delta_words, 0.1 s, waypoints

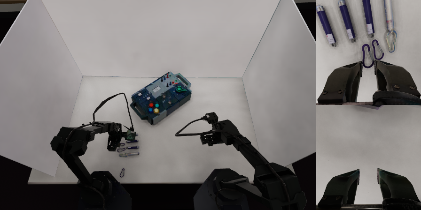R 255 924 330, 1 100 0, -98 1 -20, 30. L -245 1038 369, 0 100 -7, -11 -7 -99, 20. Camera 1078, -2 86 51, 100 2 0

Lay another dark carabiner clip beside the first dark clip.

R right 0 tipaway 0 open 1 L left 5 down 9 away 16 tipaway 1 ccw 9 close 5
